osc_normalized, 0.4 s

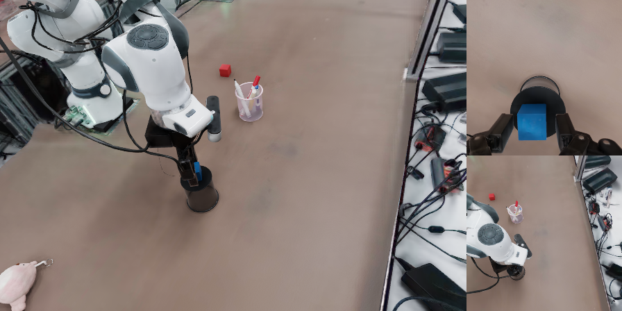R 511 -206 123, 0 0 -100, 49 -87 0, 52. Camera 878 -596 738, -35 57 -74, 91 41 -12

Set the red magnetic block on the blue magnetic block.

[-0.098, 0.307, 0.176, 0.007, 0.000, -0.055, -0.61]
